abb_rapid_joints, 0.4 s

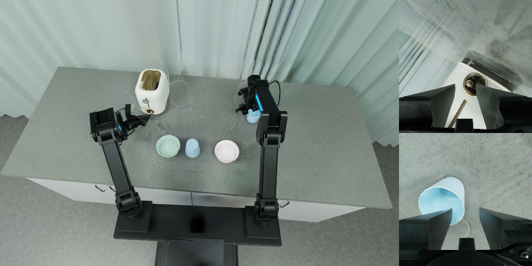R joints 2 142 123 -60 3 -21, 521 -244 107, 15 -5 -99, -38 92 -11, 40. L joints 22 144 69 40 56 -6, 503 305 53, 72 -60 -35, 36 75 -55, 30. Camera -155 -8 1072, 49 2 -87, 5 -100 0
T_ROB_R: MoveAbsJ [2.0,142.3,123.5,-60.2,3.2,-20.8], vmax, fine, tool0;
T_ROB_R: g_MoveTo 39.7;
T_ROB_L: MoveAbsJ [21.8,143.6,69.0,40.4,56.4,-5.7], vmax, fine, tool0;
T_ROB_L: g_MoveTo 30.3;

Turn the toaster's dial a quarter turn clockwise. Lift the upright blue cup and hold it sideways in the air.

T_ROB_R: MoveAbsJ [1.8,145.4,122.5,-56.3,3.2,-21.1], vmax, fine, tool0;
T_ROB_R: g_MoveTo 0.0;
T_ROB_L: MoveAbsJ [19.1,146.6,72.6,41.9,54.0,-8.2], vmax, fine, tool0;
T_ROB_L: g_MoveTo 0.0;
